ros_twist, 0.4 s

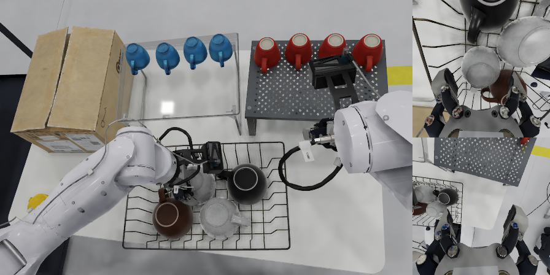R 412 -323 273, 42 7 -91, 16 -99 0, 105. L 365 -14 62, 5 -29 -96, -99 -16 0, 106. Camera 155 -209 887, 36 19 -91, 6 -98 -18

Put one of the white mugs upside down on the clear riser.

right_twist: {linear: {x: 0.000, y: 0.000, z: 0.000}, angular: {x: 0.00, y: 0.00, z: 0.00}}
right_gripper: {position: 0.107}
left_twist: {linear: {x: -0.001, y: 0.000, z: -0.091}, angular: {x: 0.00, y: -0.04, z: 0.01}}
left_gripper: {position: 0.106}
